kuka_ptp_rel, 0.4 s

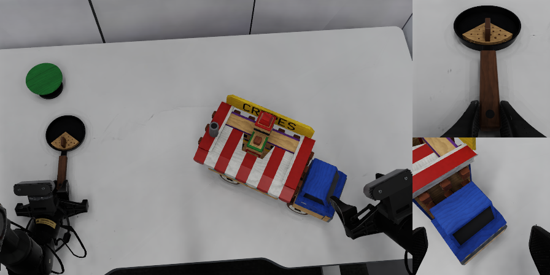R joints -34 47 -29 48 55 -78, 226 -293 207, 69 28 -67, 38 -93 0, 86. L joints -5 114 -14 -5 -63 0, 330 291 18, 82 0 -57, 0 -100 0, 17. Camera 24 -13 940, 40 -2 -92, -6 -100 0

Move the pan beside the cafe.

R: PTP_REL {A1 5.53, A2 2.70, A3 -4.63, A4 -6.06, A5 0.82, A6 10.16}
R: GRIP(79.7)
L: PTP_REL {A1 -2.34, A2 -10.32, A3 0.96, A4 -2.26, A5 9.52, A6 1.17}
L: GRIP(0.0)
